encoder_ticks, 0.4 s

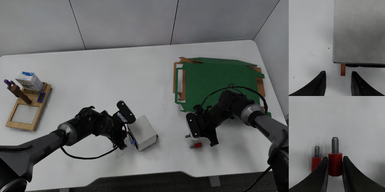R joints 8 96 -49 23 53 -112, 246 -205 67, -9 33 -94, 97 25 0, 16. L joints -37 101 -57 -10 34 30, 264 57 67, 14 -26 -95, -88 -47 0, 29. Camera 12 -15 845, 45 -2 -89, -5 -100 0
2138,3143,1487,2312,2649,772,16,1631,3202,1401,1929,2434,2390,29

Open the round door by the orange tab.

2138,3143,1487,2312,2649,772,0,1622,3231,1408,1917,2399,2404,28
